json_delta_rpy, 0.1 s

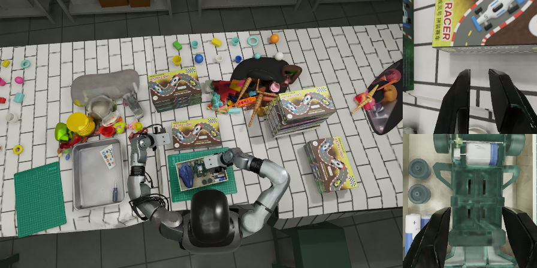R 244 -20 37, -11 49 -86, 98 19 -1, 46. L 387 193 54, 40 -51 -76, -91 -13 -39, 17. Camera 73 41 1074, 30 -2 -95, -3 -100 1

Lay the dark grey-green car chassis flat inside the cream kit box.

{"right": {"position": {"x": -0.1, "y": 0.5, "z": -2.9}, "grip": 0.42}, "left": {"grip": 0.21}}
